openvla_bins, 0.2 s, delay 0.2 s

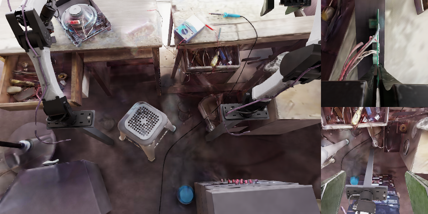R 413 -346 666, -4 -14 99, 100 -7 3, 87. L -608 -373 967, -70 45 56, -39 -89 22, 1. Camera 826, -1 -33 -94

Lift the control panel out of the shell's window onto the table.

128 128 128 128 128 128 255 128 128 128 128 128 128 0
